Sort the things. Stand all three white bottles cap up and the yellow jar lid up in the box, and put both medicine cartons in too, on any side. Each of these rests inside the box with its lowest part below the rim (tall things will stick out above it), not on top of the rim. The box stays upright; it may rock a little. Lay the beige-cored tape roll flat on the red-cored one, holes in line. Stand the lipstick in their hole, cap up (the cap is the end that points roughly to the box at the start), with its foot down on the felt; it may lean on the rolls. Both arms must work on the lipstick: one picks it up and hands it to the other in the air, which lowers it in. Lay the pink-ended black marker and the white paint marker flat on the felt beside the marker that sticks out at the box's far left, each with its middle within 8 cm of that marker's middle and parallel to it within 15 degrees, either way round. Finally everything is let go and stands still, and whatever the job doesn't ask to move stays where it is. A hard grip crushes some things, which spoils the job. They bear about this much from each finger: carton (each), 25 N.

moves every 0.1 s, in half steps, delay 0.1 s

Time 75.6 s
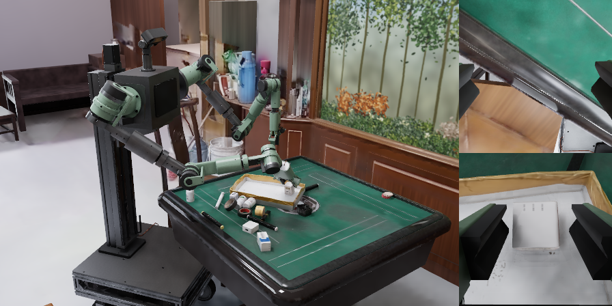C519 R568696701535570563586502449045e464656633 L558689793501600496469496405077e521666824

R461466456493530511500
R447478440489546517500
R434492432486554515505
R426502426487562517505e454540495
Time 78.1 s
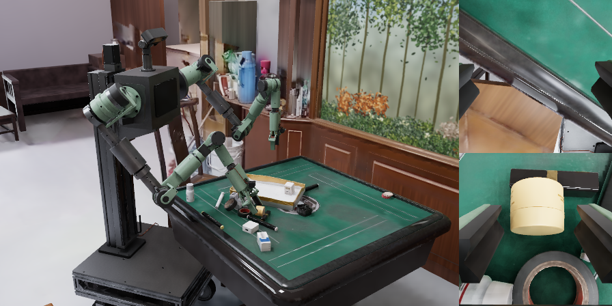C519 R531708656553582480465500406052e436677630 L558689793501600496469496405077e521666824

R509514497
R504508499498500501481e511496488
R500502500500500500481e511496488
R502498499500500500487
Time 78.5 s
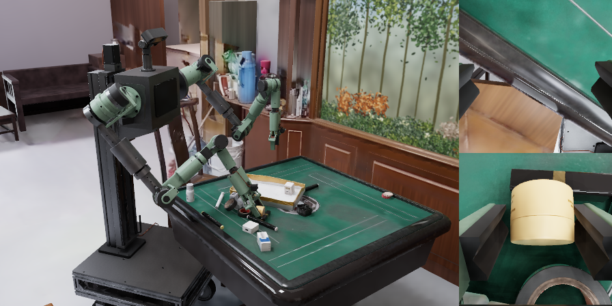C519 R533710656554582480466500406043e437677629 L558689793501600496469496405077e521666824

R500500500500500500494
R500500500500500500494
R500500500500500500494
R500494500500500500504
R500488500
R500470500
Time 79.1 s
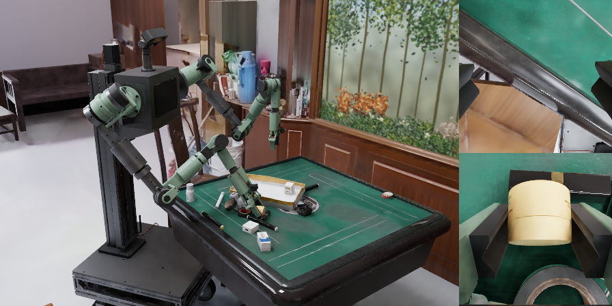C519 R533710656553582480465499406040e438677628 L558689793501600496469496405077e521666824

R500454500
R502456499e533482491
R500466500e530482489
R502480499
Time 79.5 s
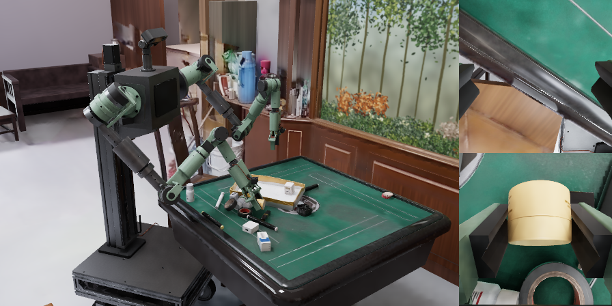C519 R533701656553582480465500406040e442674628 L558689793501600496469496405077e521666824

R503494501
hold
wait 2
R499490509510504503500
R498480518519508506500
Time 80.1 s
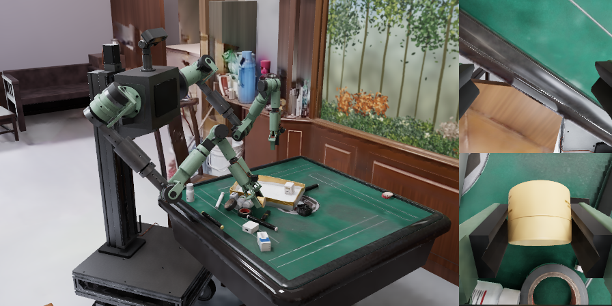C519 R533699656553583481465501406040e444673628 L558689793501600496469496405077e521666824

R497468539536514511500
R496460563550520514500
R494464580554524521500e535468541
R494474591555526525500e535468539
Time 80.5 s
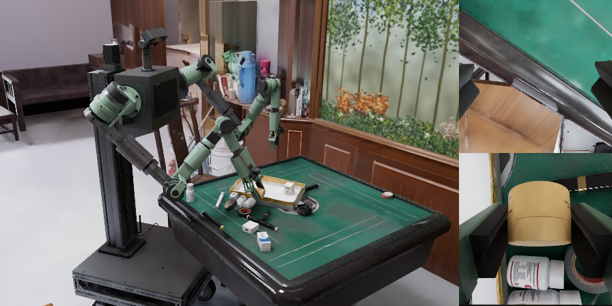C519 R532693666543590500452523416040e449669635 L558689793501600496469496405077e521666824

R495480595554526528500
R493488596552526533500
R491494596549526536500e522472533
R491498596547526539500e521476518
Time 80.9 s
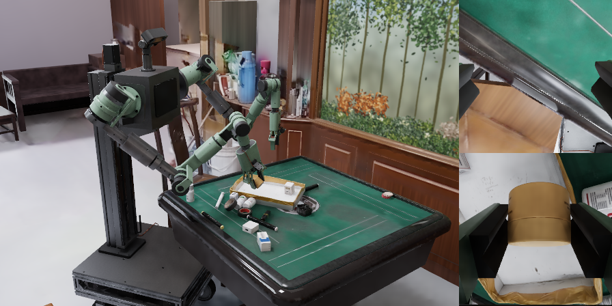C519 R531690687525592530428538442040e454663645 L558689793501600496469496405077e521666824

R492506594544522542500
R492510594544522546500
R492524586538522548500
R494536579534520549500e523480494
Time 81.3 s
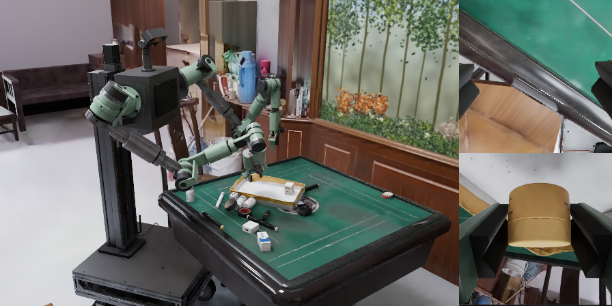C519 R529692706503582557408525469040e458657650 L558689793501600496469496405077e521666824

R496546556526514539500e521488476
R500552532518510528500
R499544515510506516500
R499532504
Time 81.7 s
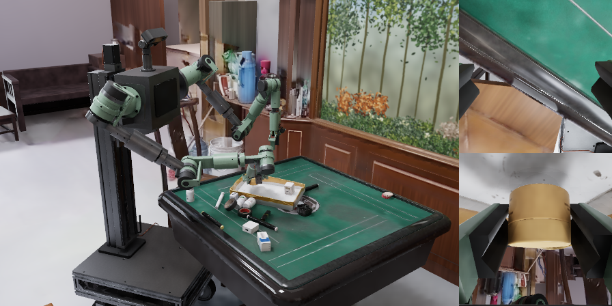C519 R527702718489570571402504481040e461655648 L558689793501600496469496405077e521666824

R500520500
R500510500e504504482
R500504500500500500514e505504479
R501502497500500500514
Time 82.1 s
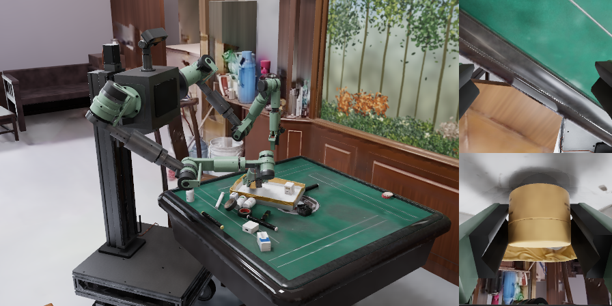C519 R528706718489569572402503482041e462655646 L558689793501600496469496405077e521666824

R500500500500500500511
hold
hold
hold
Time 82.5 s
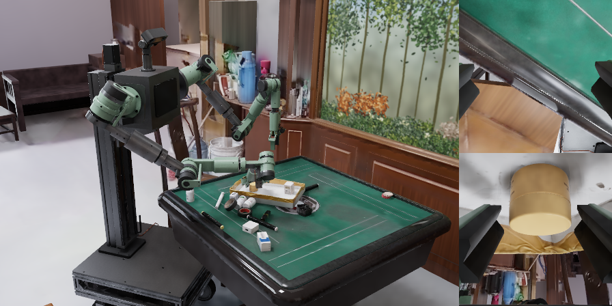C519 R528706718489569572402503482052e462655645 L558689793501600496469496405077e521666824

R502494495
R501486491
R499472479497502499500
R498460471493504498500
R489458455483514493500
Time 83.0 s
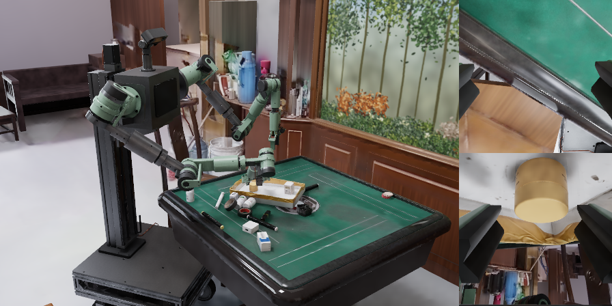C519 R528701715491570571401504483052e461657644 L558689793501600496469496405077e521666824

R476458443473522490500e462544475
R460468427465530485487e450552467
R448476418457536481487
R441486417457538479481
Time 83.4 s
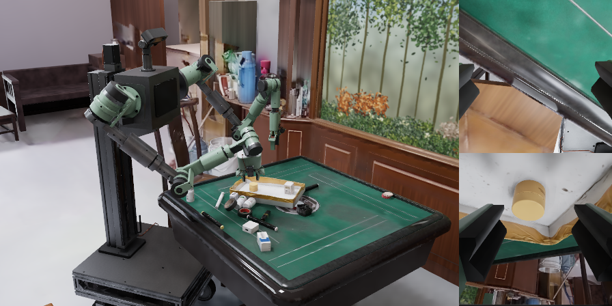C519 R522692701510584553401510503043e453665640 L558689793501600496469496405077e521666824

R441490415458538477492
R439494415460540476492e458534466
R438498414462542475500e465528461
R444500418464536475500
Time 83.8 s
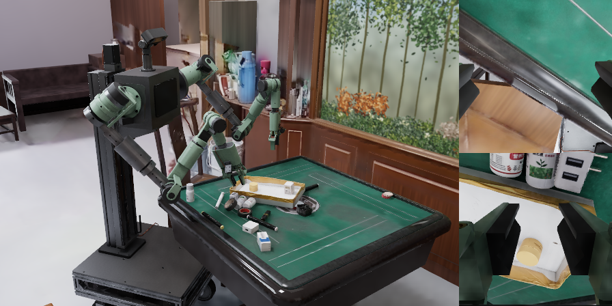C519 R509690683537591518409531527027e443673637 L558689793501600496469496405077e521666824

R448500429468532475500
R461498450477524483500
R474500469486514490500e500502483
R490500484494506494500e507498485
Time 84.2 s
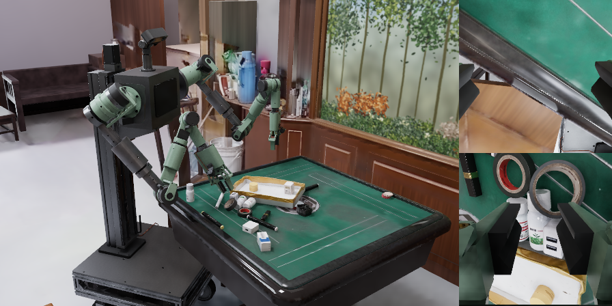C519 R499691669550586489422550537027e437677633 L558689793501600496469496405077e521666824

R498500494
hold
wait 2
R508510499
R516520497
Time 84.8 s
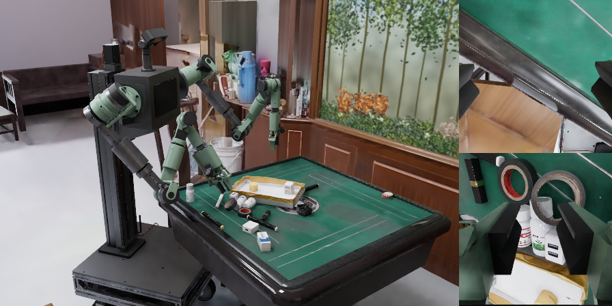C519 R499691668552585487424552538027e438677631 L558689793501600496469496405077e521666824

R521534495499500498500
R527544493
R525540491
R521534493
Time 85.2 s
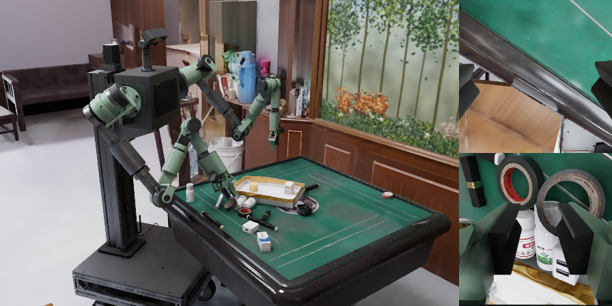C519 R504698667553584487425554538027e434678627 L558689793501600496469496405077e521666824

R513524495
R508514497
R504506499499500498487
R500502500499500498487
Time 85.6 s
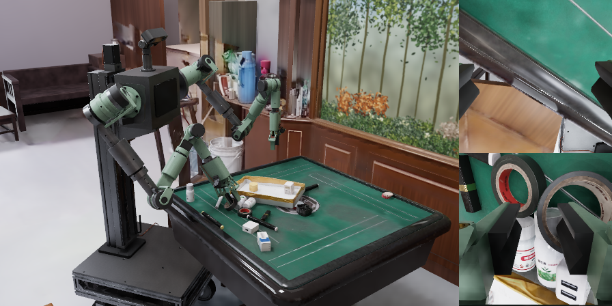C519 R507702666553584486424554537024e433679625 L558689793501600496469496405077e521666824

R500500500500500500490
hold
hold
R501498502
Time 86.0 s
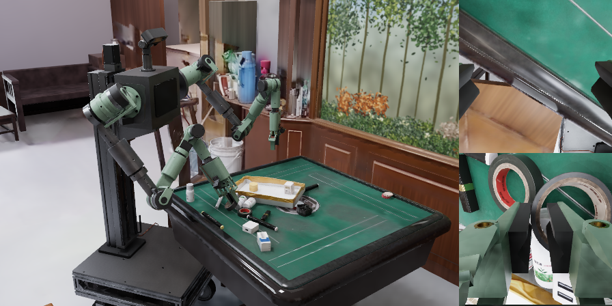C519 R507703666553584486424554537011e432679625 L558689793501600496469496405077e521666824

R500492500
R500486500
R500470500
R500454500
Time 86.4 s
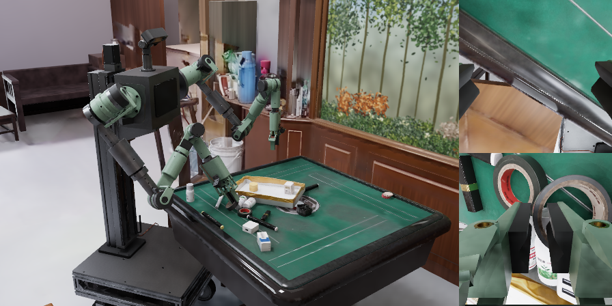C519 R507700666553584486425554537011e434679626 L558689793501600496469496405077e521666824

R503456501
R503464501
R501482502
R501494502
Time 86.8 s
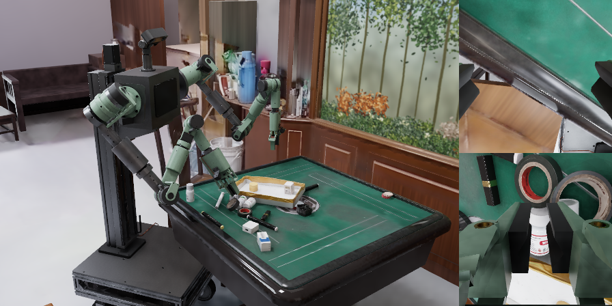C519 R507692665553583486425554538011e439676628 L558689793501600496469496405077e521666824

hold
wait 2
R497492499499500503500
R495484498
R493486481500504517500
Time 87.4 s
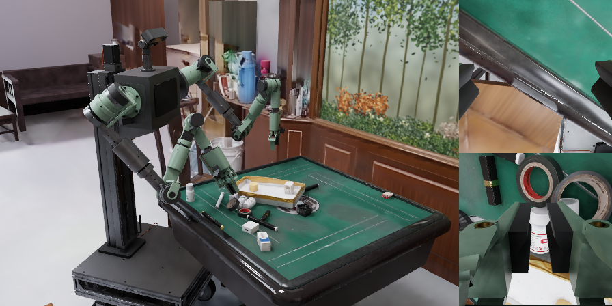C519 R507691665553584486424554537011e442675629 L558689793501600496469496405077e521666824

R489490463499508532500
R492510448497512546500e564456497
R497530436496514554500e562454485
R499544437494514555500
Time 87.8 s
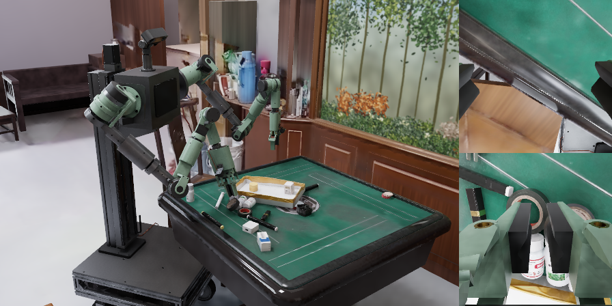C519 R505692657526595482415532542011e451668630 L558689793501600496469496405077e521666824

R499554448495514553500
R499556466497510539500
R500554481497508527500
R499540492498504513500
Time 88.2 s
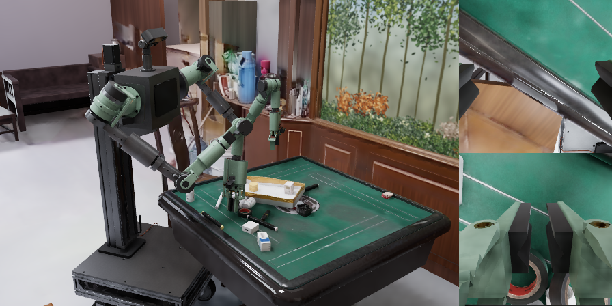C519 R504704647490597477413503549011e459662628 L558689793501600496469496405077e521666824

R501528497
R500518500
R500510500
hold
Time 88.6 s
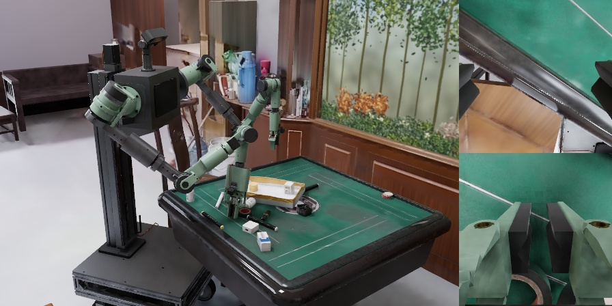C519 R504709646487597477413500550011e458663629 L558689793501600496469496405077e521666824

hold
R500500500500500500513
R500500500500500500513
R500500500500500500509
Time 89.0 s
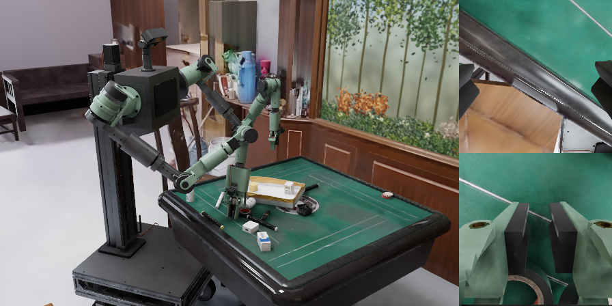C519 R504709646487597477413500550018e458663629 L558689793501600496469496405077e521666824

hold
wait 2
R501492502
R501484502
R501472508509496495500
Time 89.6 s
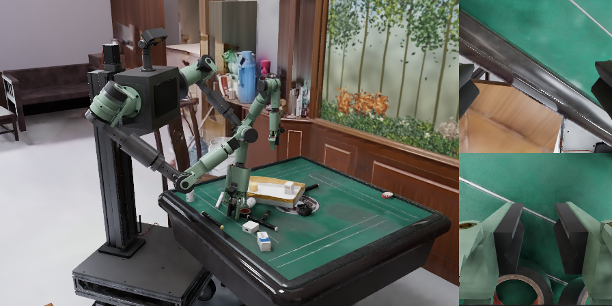C519 R504709646487597477413500550023e458663628 L558689793501600496469496405077e521666824

R503462514515494488500
R503464520528492477514
R500468530539486472514
R497476535543484466519
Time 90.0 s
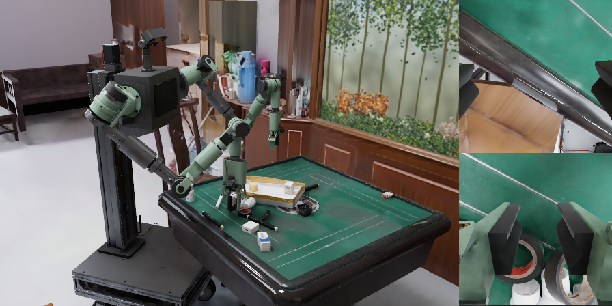C519 R505701651500600493411503545031e454666626 L558689793501600496469496405077e521666824

R495480540548484462511
R492486537543486464507
R495490534537488466500
R496492525527490476500
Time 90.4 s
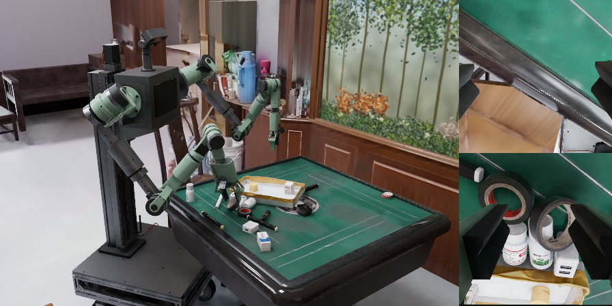C519 R504696659526592527408516536044e437676621 L558689793501600496469496405077e521666824

R495496515518494485500
R497498510508498493500
hold
hold
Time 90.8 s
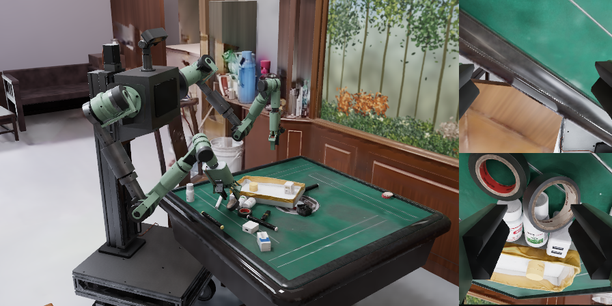C519 R504696662534586539409521535044e426681620 L558689793501600496469496405077e521666824

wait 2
R506510504
R512520509
R515532514501498502500
R519540517
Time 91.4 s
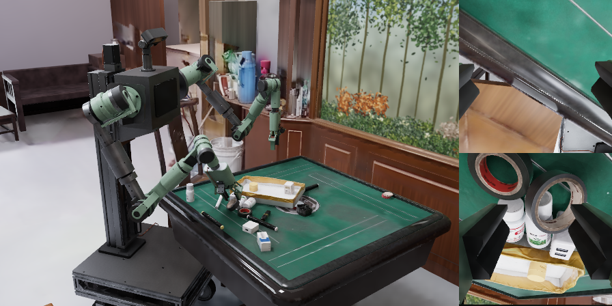C519 R506698663534586539409521535044e425681620 L558689793501600496469496405077e521666824

R513530514
R508520510
R504510505
hold
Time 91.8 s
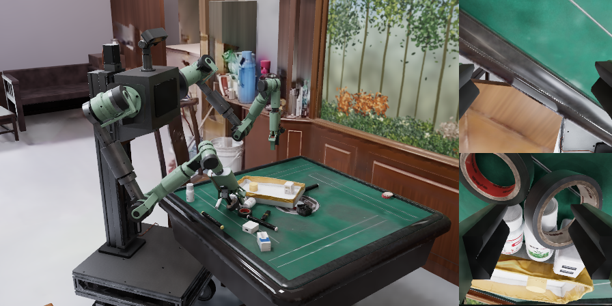C519 R508704666534586539408520534044e423682621 L558689793501600496469496405077e521666824

hold
hold
R500504500508498497500
R500508500515494495500
R501514504515496495500
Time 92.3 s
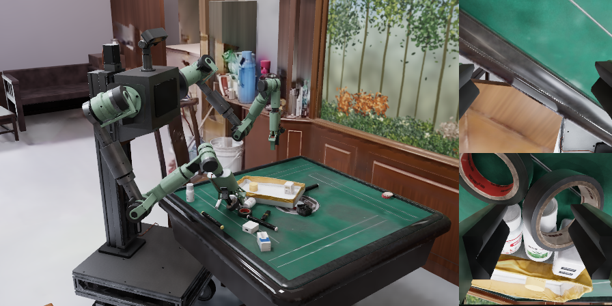C519 R508704666534584543408521533044e421682621 L558689793501600496469496405077e521666824

R505518507511498496500
R503514508506498498500
R502510506
R503504503500500500489
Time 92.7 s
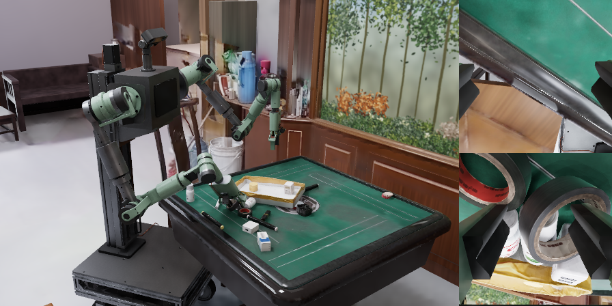C519 R509708667536580549408521533044e416684621 L558689793501600496469496405077e521666824

R500502500500500500490
R500500500500500500490
hold
hold
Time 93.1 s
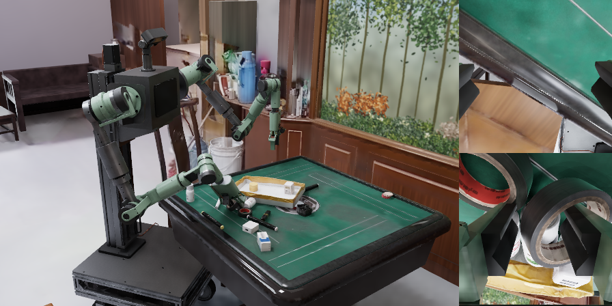C519 R510708667536580549408521533032e416684621 L558689793501600496469496405077e521666824

hold
R500500500500500500491
R500500500500500500491
R500494500500500500495
R500488500
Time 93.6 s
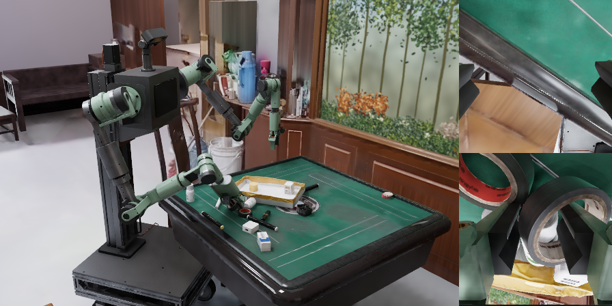C519 R510708667536579549408521533027e416684621 L558689793501600496469496405077e521666824

R500470500
R500454500
R500458500500500500507
R502466499
